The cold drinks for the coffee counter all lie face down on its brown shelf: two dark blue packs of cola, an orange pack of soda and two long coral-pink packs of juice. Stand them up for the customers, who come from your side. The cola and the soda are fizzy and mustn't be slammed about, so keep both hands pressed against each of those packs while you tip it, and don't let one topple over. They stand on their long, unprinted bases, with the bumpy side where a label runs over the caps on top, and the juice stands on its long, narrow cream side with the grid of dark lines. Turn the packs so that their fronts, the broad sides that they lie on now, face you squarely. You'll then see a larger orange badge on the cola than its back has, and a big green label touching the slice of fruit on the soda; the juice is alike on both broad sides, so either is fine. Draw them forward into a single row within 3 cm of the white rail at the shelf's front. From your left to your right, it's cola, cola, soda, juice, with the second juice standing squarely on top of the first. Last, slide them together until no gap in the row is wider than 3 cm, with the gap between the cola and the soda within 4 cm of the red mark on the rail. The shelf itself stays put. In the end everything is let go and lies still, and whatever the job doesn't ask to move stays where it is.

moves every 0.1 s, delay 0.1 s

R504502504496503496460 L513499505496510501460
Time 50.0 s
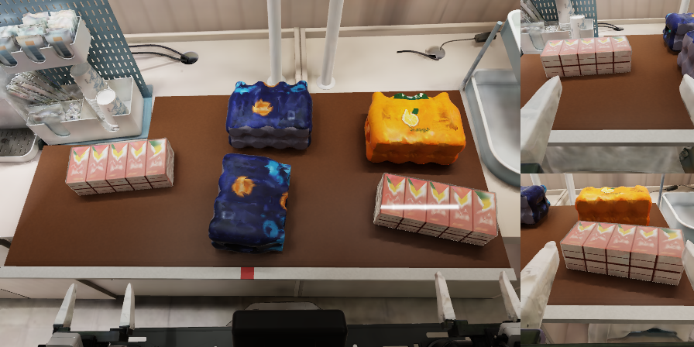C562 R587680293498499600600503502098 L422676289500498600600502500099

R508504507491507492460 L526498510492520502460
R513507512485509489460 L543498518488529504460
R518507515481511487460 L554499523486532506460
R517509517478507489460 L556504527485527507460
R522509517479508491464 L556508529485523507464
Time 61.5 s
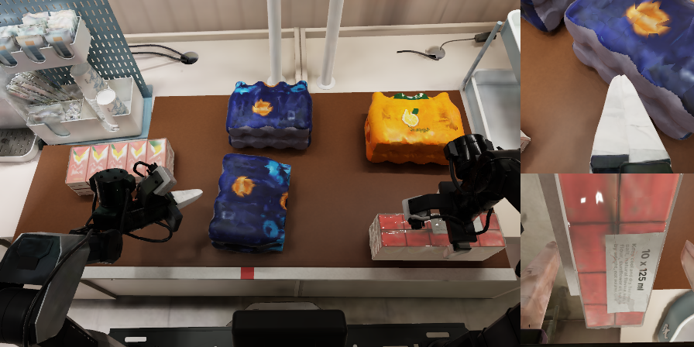C562 R586700319499600502502498600097 L460690341571547552559500419000

R500520498
R500516498
R499509499
R499504499
hold
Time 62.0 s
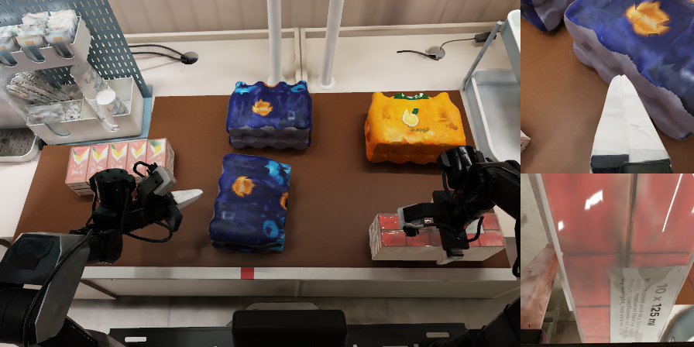C562 R586708319499600501502499600097 L460690341571547552559500419000

hold
hold
R500501500500499500460
R500501500500499500460
R500501500500500500460
R500500500500500500460
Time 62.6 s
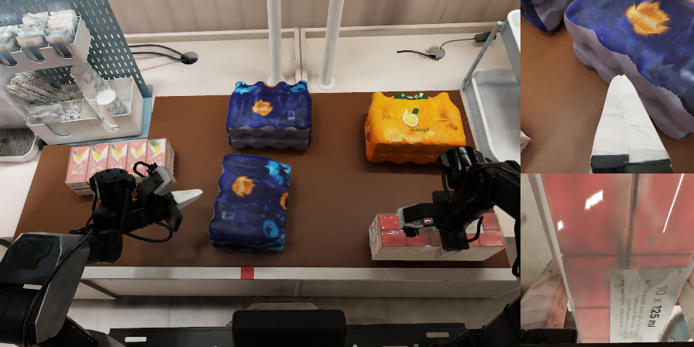C562 R586708319499600501501499600071 L460690341571547552559500419000

R500500500500500500460
R500500500500500500460
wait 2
R493499502
R486499503
R478498500499500501490
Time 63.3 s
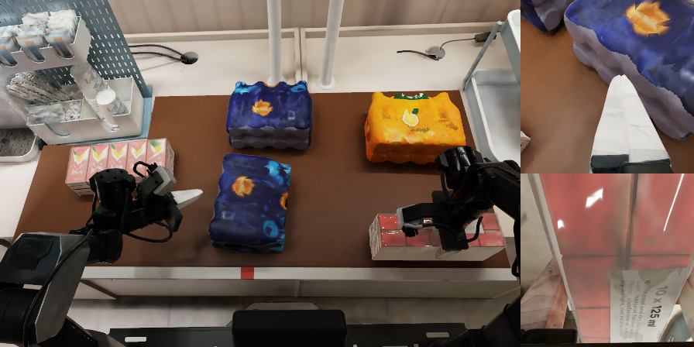C562 R586708319501600500502500600071 L460690341571547552559500419000

R472498498
R474497495
R479497494
R487498495
R493498497
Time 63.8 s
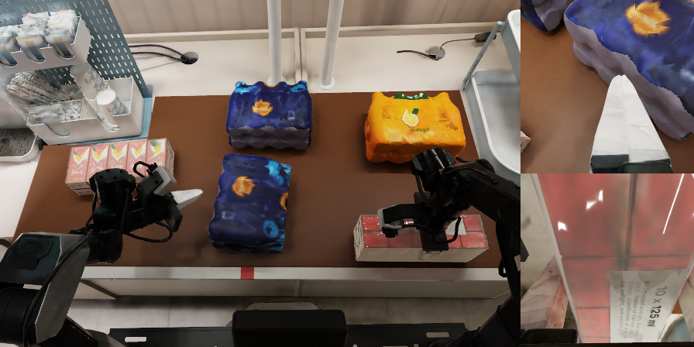C562 R577708318501600500502500600071 L460690341571547552559500419000

R496498498
R496498498
R496498498
R497498498
R498498499
hold
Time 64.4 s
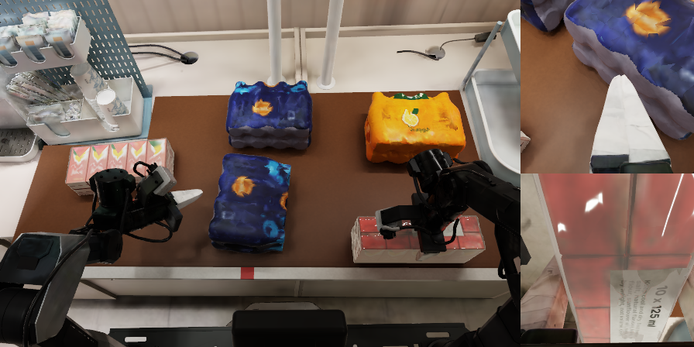C562 R576708317500600500502500600071 L460690341571547552559500419000

hold
hold
hold
hold
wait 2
R501500501501501499527
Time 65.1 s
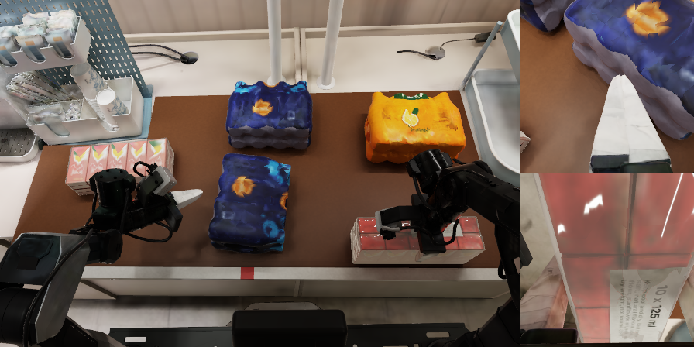C562 R575708317499600499502501600071 L460690341571547552559500419000

R501500502501501499527
R501501502501500500522
R502504501499500499505
R501491500
R501479500
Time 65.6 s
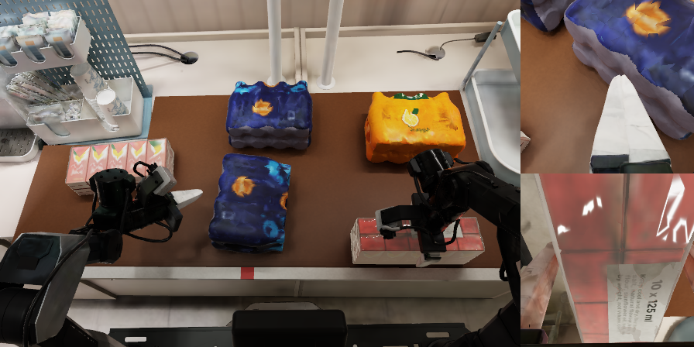C562 R575706317499600500502500600097 L460690341571547552559500419000

R500464503
R499455503502500501500
R487463507505501505500
R476474510506503509500
R460484513506504515500
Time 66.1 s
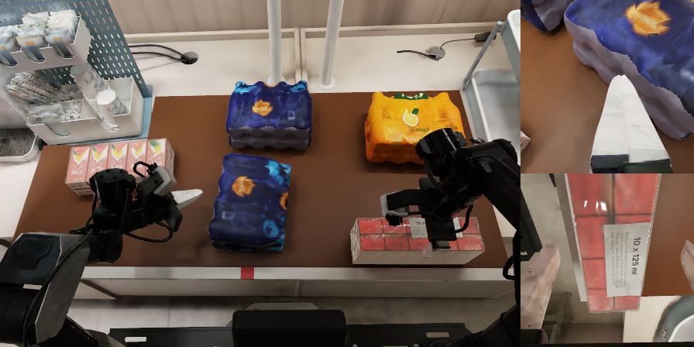C562 R572690318495600502504498600097 L460690341571547552559500419000

R449488517507504520500 L500499500
R444489519507503522500
R443489518506503523500
R443490518504502523500
R443491517502501523500
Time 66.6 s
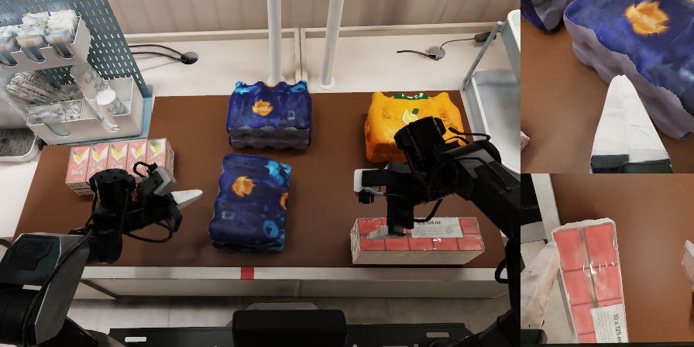C562 R546683326458590513514492599097 L460690341571547552559500419000

R444493517499499522500 L500499500
R446494516498498522500
R457496514498498517500
R467497511499497512500
R482501506499498506500
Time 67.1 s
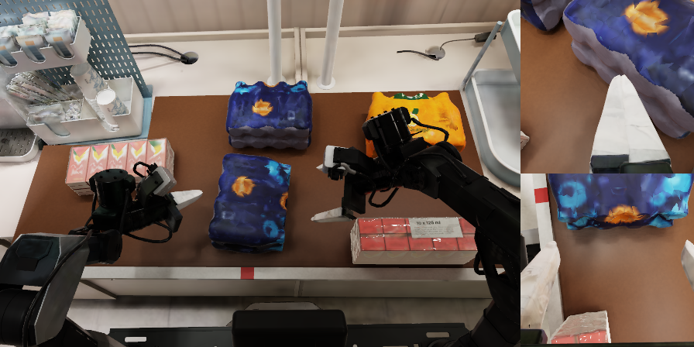C562 R520678333429569511514499599097 L460690341571547552559499419000

R494502503
hold
hold
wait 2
R500506501500501500460
R500511501500501500460
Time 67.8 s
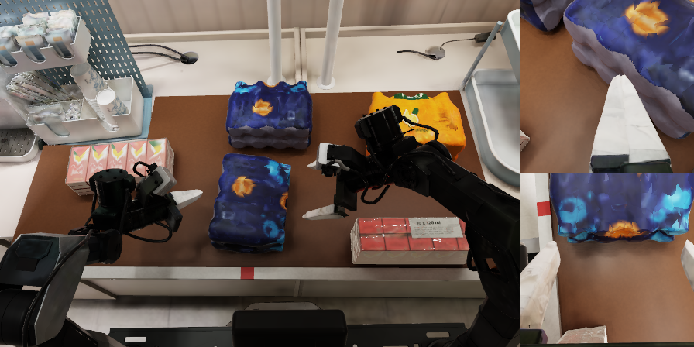C562 R517678334426567510513500599090 L460690341571547552559500419000

R500515499499500500460
R500516499499500500460
R500517500499500499460 L500499500
R500517500499500499465
R498529502500500499481 L501512503
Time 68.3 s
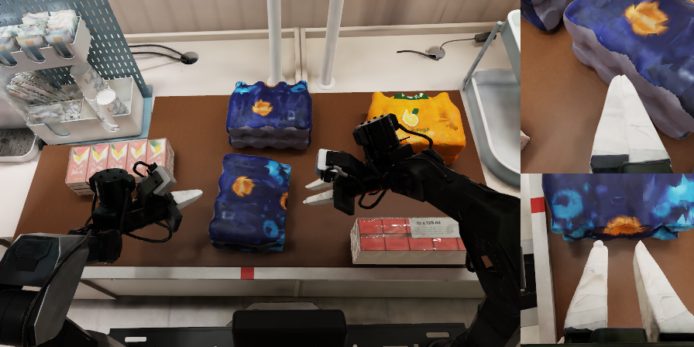C562 R517684334426566510514500599011 L460690341571547552559500419000

R495542503 L503525505
R493551503 L505542505
R492551504498499499500 L508548504497501500500
R489540504 L511542502497502500500
R488531503498498499500 L512533501497503500500
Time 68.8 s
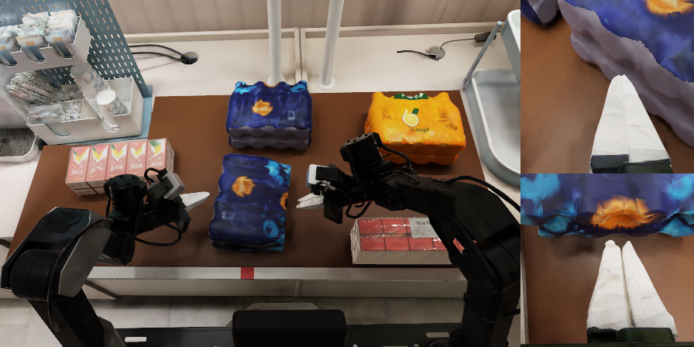C562 R514703337426566510513499599000 L463702344572545552558501418000

R484514502500497500500 L515517498499504500500
R483502502502496502500 L517507494499505499500
R485495502503496503500 L517501492499506498500
R489493502503497503500 L517498490500508497500
R489491503504497504500 L521496486500510497500
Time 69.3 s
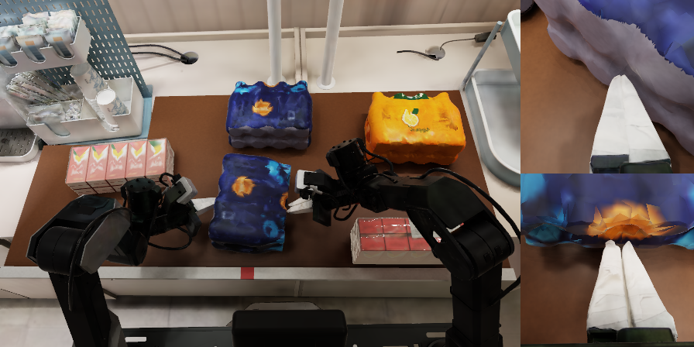C562 R509708338425566507510500600000 L467708344574546549555500416000

R489490503505496504500 L525495483500512497500
R493491506504496504500 L527495481500512497500
R498492508503497504500 L529495480501513496500
R501493510502497503500 L533494479501513497500
R503493511501497503500 L534493478502514497500
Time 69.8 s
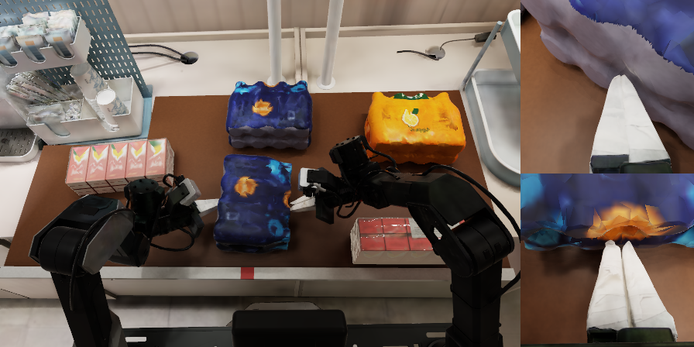C562 R511709339425566506509501600000 L469708343576546547552501415000

R503494512500497503500 L536493478502514497500
R503494512501496504500 L538492478502514497500
R503495512500494504500 L540491480503514497500
R502495511499494504500 L542491481504513497500
R499495510498494504500 L543490484505512497500
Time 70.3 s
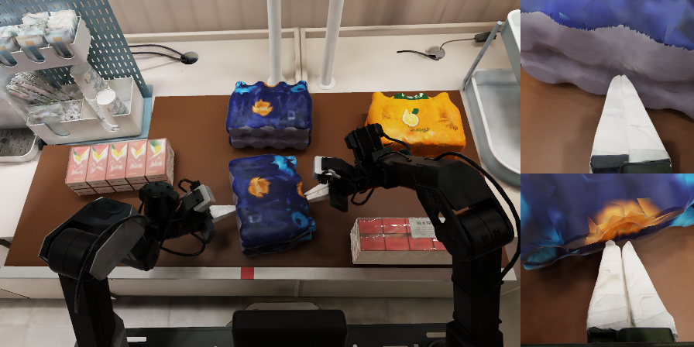C562 R519710346426567503508503600000 L479707338580545540544502410000

R497495507498492504500 L543488486505511497500
R495494504497492504500 L542489489505509497500
R493494502496492505500 L541489492506507497500
R490494498496493505500 L540489494505506497500
R488494496496493505500 L539488496505504497500
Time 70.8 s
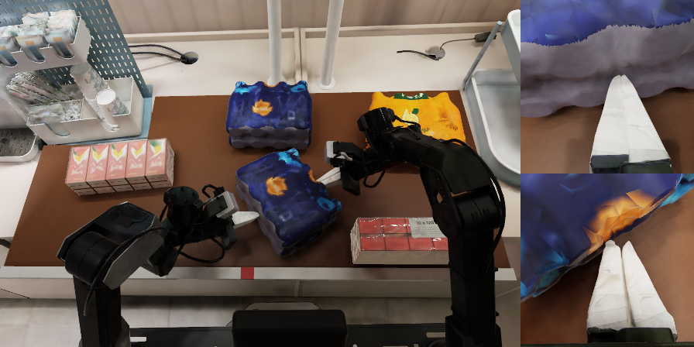C562 R526711355427568500504504600000 L491706333582544535537503407000

R485494491496492505500 L534487499506502497500
R484495487494493505500 L530485502507501496500
R482495482493493505500 L523484507507499495500
R481495479493493506500 L518483511507497495500
R489496490497496504500 L511492504503498498500
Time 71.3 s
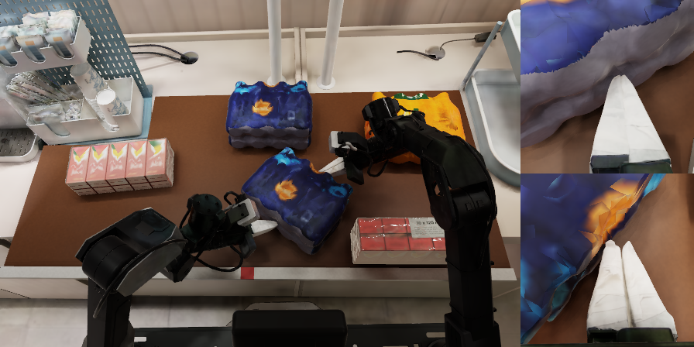C562 R528710360426568500502502600000 L501708329583546532535501407000

R497496502501499503500 L506501496499499500500
R502493507502500504500 L500500491
R506492511502502504500 L495499487500501500500
R510477508501503503500 L489482484
R512463504500503503500 L486464483
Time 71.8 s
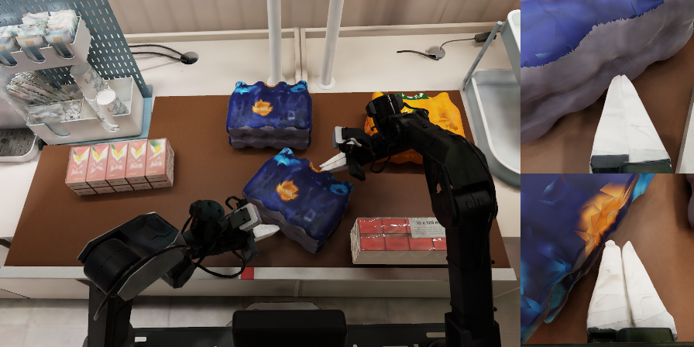C562 R529708363423564501502501600000 L501708325582547532536500407000

R513450501501503504500 L487449486
R512447499502502504500 L487447487
R507467499 L493465495
R503488501 L498484500
L499502501
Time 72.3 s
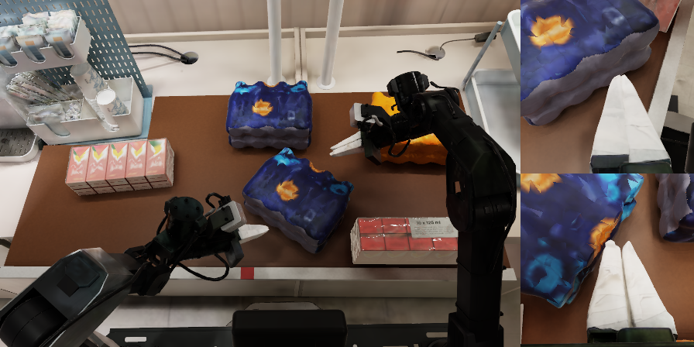C562 R533688363420560505506499600000 L496688319583546532536501407000

R501503499 L499503500
R501502499 L499502500
R501502499 L499502500
hold
hold
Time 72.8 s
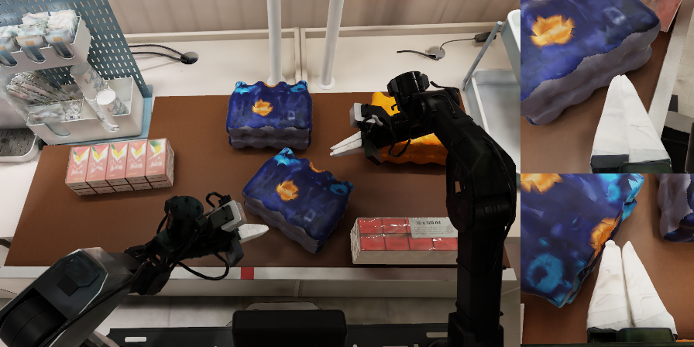C562 R533689363420560505505500600000 L496689319583546532536500407000

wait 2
L499499515500498498500
L497498529501495496500
L494497550502492494500
L493495561503492492500
L492497570504492492500
L492500570504493492500
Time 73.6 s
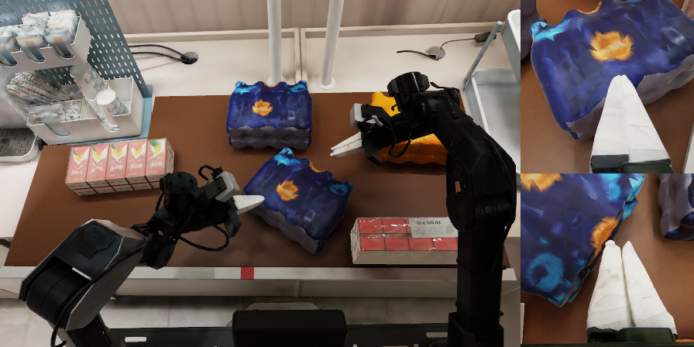C562 R533689363420560505505500600000 L494688339583538540544499410000

L492502570504494493500
L493504569504496493500
L494503556504497494500
L495503544503498496500
L498500523
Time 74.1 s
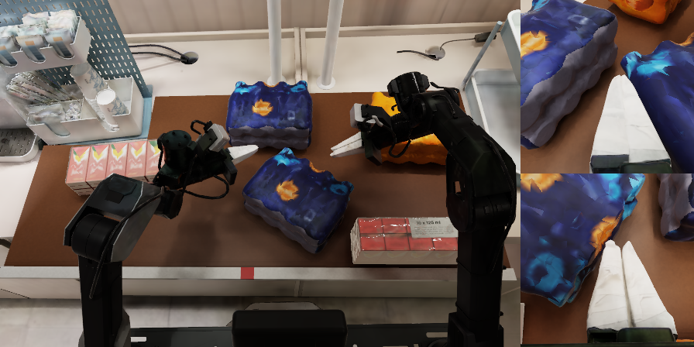C562 R533689363420560505505500600000 L490689369584526548550500413000

L499497509
L501497501
hold
hold
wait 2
L502512503
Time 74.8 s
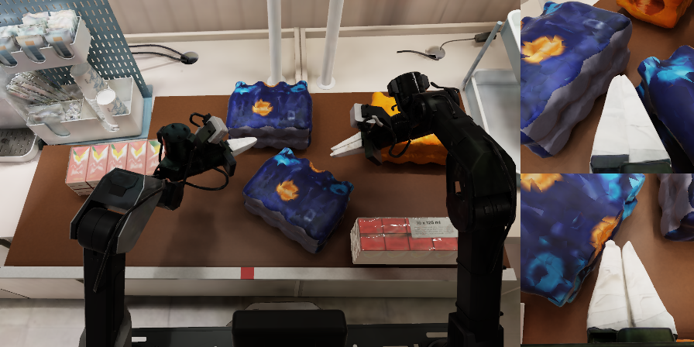C562 R533689363420560505505500600000 L490689373584524549550500413000

L503525507
L504540510
L504547512
L504539514499498500500
L504529516
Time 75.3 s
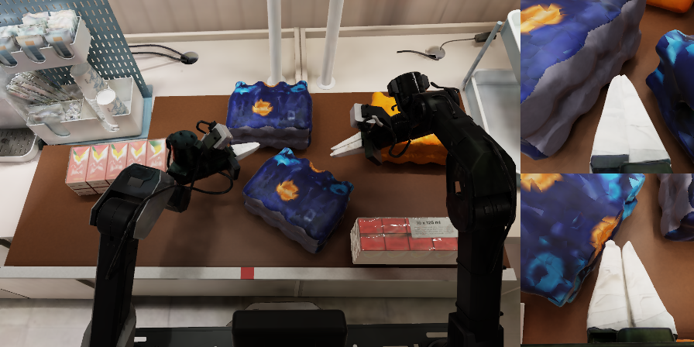C562 R533689363420560505505500600000 L491703378584524549551499414000

L503515514
L502504512501499500500
L499498509502498500500
L497495508503497500500
L499496509503497500500
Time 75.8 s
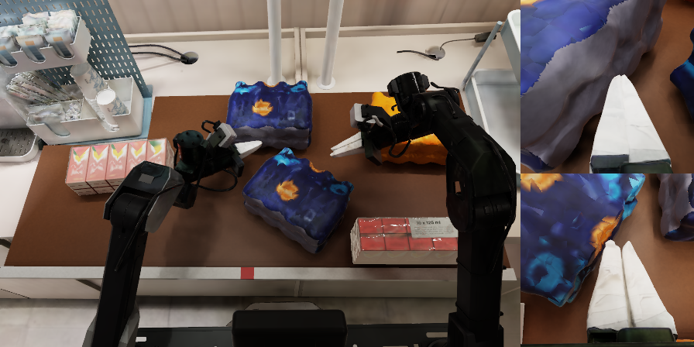C562 R533689363420560505505500600000 L491708383583524551552500415000

L501496510502498500500
L504497513
L505497517
L506498519502498500500
L506498519502498500500
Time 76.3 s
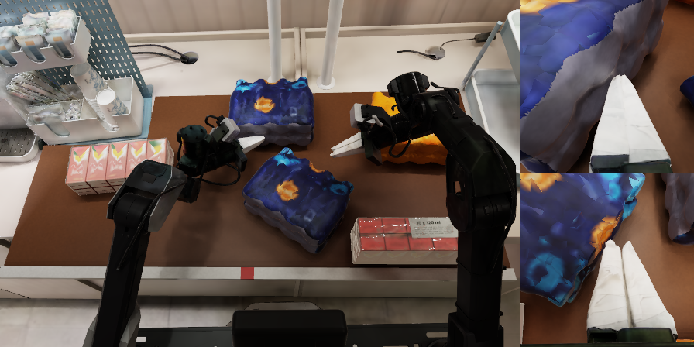C562 R533689363420560505505500600000 L494707387583523551552500415000

L504499515
L503500511501498500500
L502502504500499500500
L503504500499500500500
L501502493
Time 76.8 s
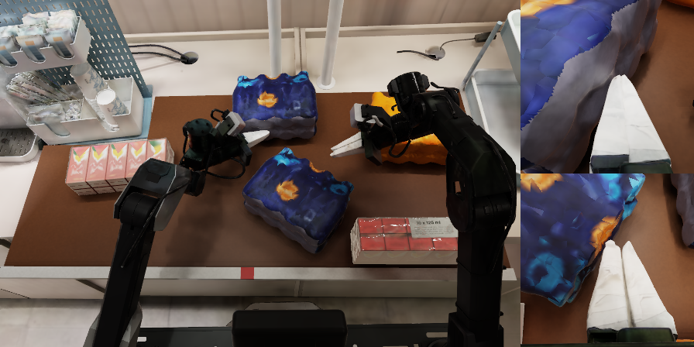C562 R533689363420560505505500600000 L496707390583523550551500414000

L500500487499501501500
L498482482
L497461481
L497447481502501499500
L496447482
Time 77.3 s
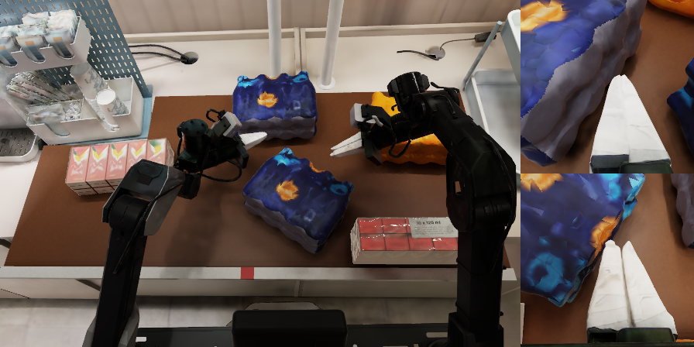C562 R533689363420560505505500600000 L495699384583524550551499414000

L498470489
L499489495
L500504498
L500506499
L500504499
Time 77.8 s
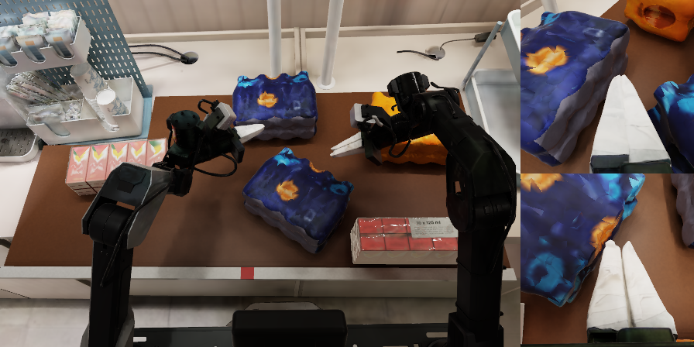C562 R533689363420560505505500600000 L494687381584523550551500414000

L500503499
L500502499
hold
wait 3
R505500488495502498500 L499500496500505501500
R510500476489505497500 L499500491500508502500
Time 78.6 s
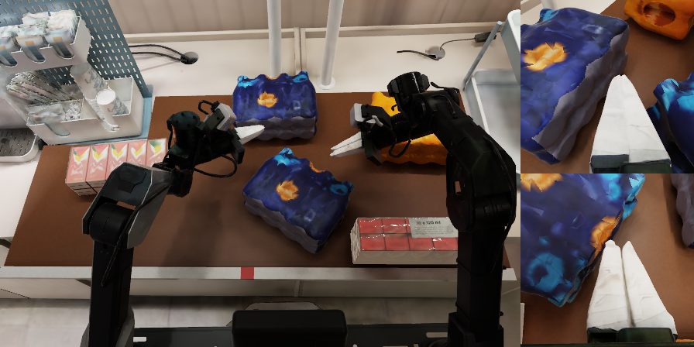C562 R534689362420560504506501600000 L494688380585524548549500413000

R517498459482508496500 L496499488500511502500
R522496449478510496500 L494497485500515502500
R524497443476511495500 L493495485501516500500
R524499443476512494500 L494494485501515498500
R519499453481510496500 L495496488501512498500
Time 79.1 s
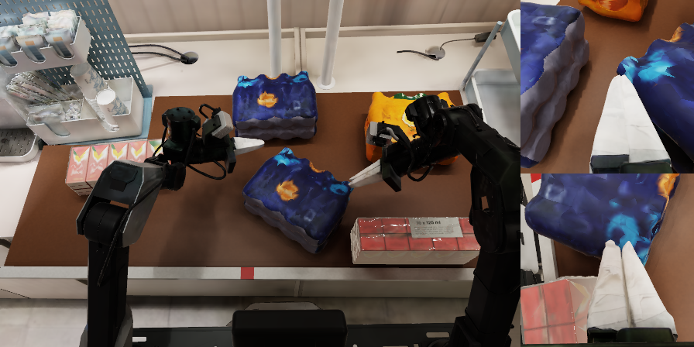C562 R543689341425566494522533592000 L494690371594526524525499403000

R515498463485507497500 L495497491501509498500
R508499480492504498500 L497497497501504499500
R503499493497501499500 L498499501
L499498502
L499498502
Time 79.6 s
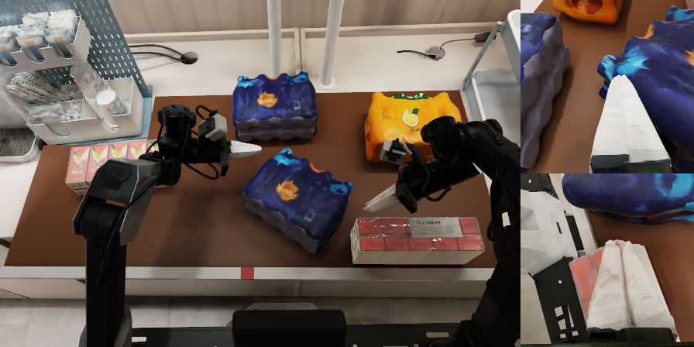C562 R548689328427567489531548582000 L493689367596524513514499401000

L499498502
L499498502
L499499502
hold
hold
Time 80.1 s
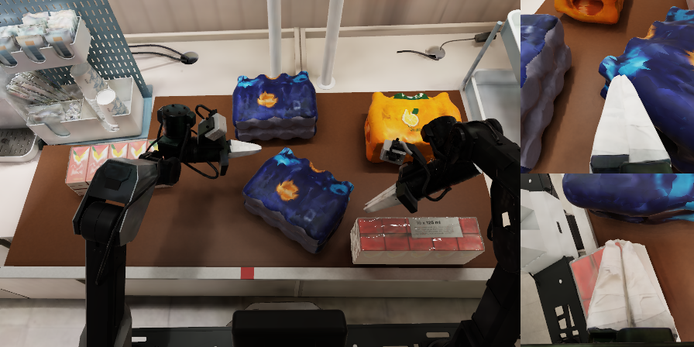C562 R548689328427567489531548582000 L493689367596524514514500401000

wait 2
R498514503 L502514502
R496528506501500499500 L504528504
R494542507 L507543505498501501500
R492548508498500498500 L509550505497501501500
R489541508 L512542502498502501500
R487531509499499499500 L514531498500503502500
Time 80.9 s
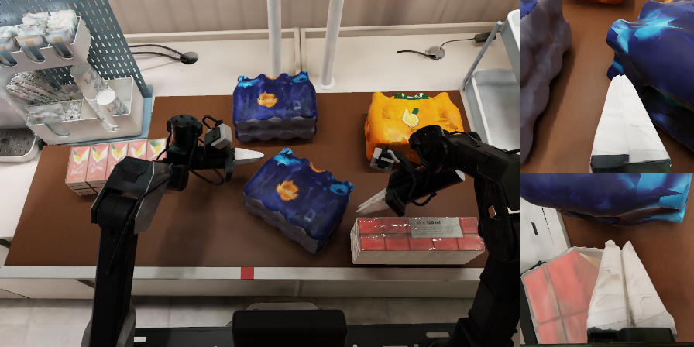C562 R546704333428569490533546582000 L494704370596525513514499401000

R486515511502498501500 L518515490500506502500
R485504512504498502500 L522504483499508502500
R485495513506500505500 L521500482498509503500
R484491515508500508500 L520499479497510503500
R480488519509500510500 L519498477496510504500
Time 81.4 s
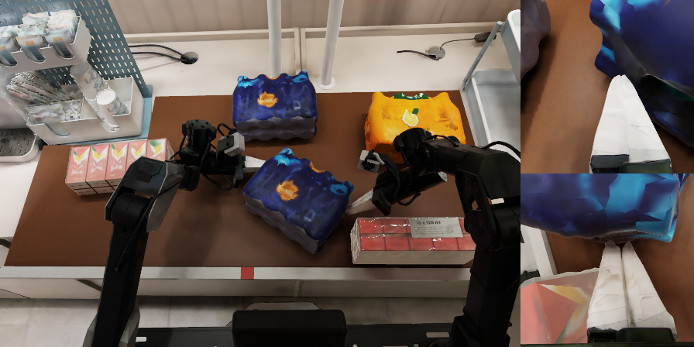C562 R542710336428569491533546583000 L498711368595530507508499400000

R475485523510500512500 L519497475496511504500
R469485526510500514500 L509497480496510504500
R463485528510499515500 L501496484497508504500
R456485530510499514500 L493496488496505504500
R500500500500500500500 L500500500500500500500
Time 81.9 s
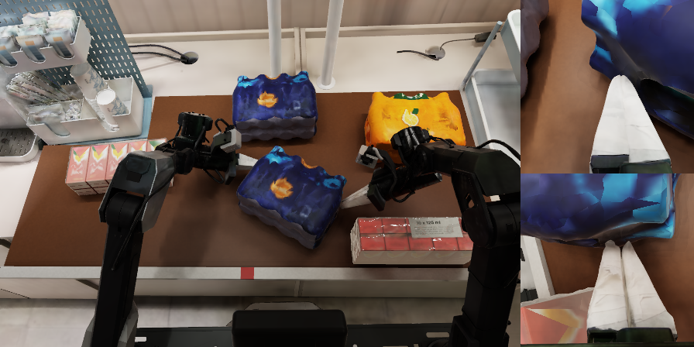C562 R539710341423564495536550579000 L493711368591541504505499400000

R500500500500500500500 L500500500500500500500
R504499495495504500500 L505500493501503501500
R502499499 L505500492498502500500
R501499498 L506500493498502499500
L506501493498502500500
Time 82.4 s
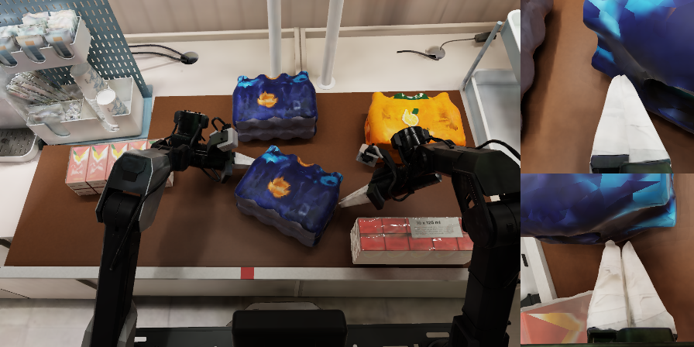C562 R539710341423563496537551578000 L491711370591542505506501400000

L505500493
L506500493
L506500494
L505501494
L505501495
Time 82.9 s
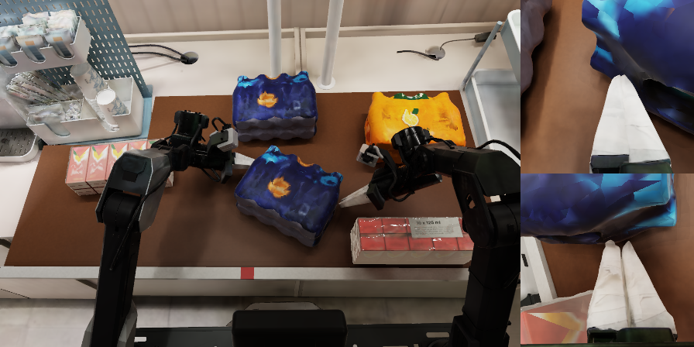C562 R539710341423563496537550578000 L491711369591542505505500400000

L504501495
L503500497
L501500498
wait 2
R497499501502497502500 L508499492499504499500
R494498502503494504500 L516497486498507500500
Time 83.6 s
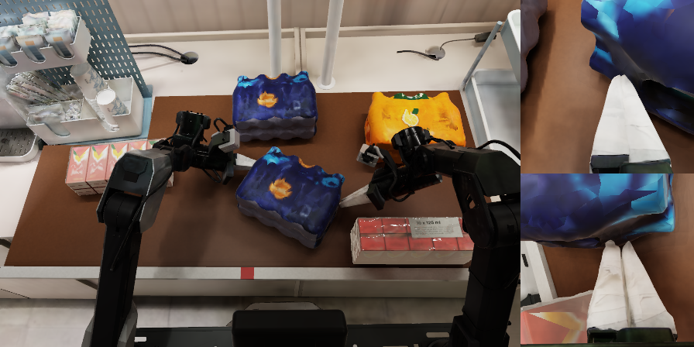C562 R539710341422563496536550579000 L492711368591542503504499400000

R490494505504495506500 L519495483498508500500
R485490510507495508500 L522495482499509500500
R481489513508496508500 L521496482498508500500
R478488515508496509500 L520495481498508500500
R474487517509496509500 L516496483498507500500
